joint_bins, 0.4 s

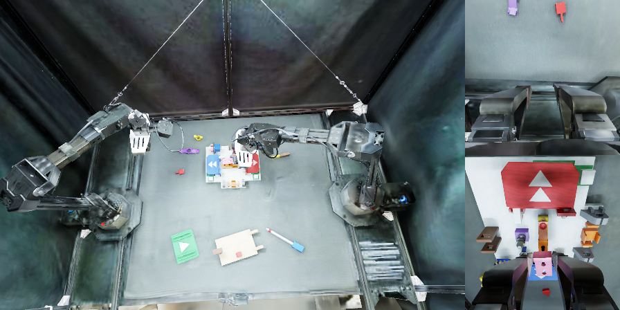R joints -24 20 2 9 53 153, 173 -4 80, 0 27 -96, -100 1 0, 24. L joints 51 -16 28 1 79 48, 201 315 171, -1 0 -100, -100 -2 1, 25. Camera -269 8 1036, 44 -1 -90, -5 -100 -2

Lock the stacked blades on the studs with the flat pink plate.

127 130 130 129 125 127 0 128 128 128 128 128 128 102
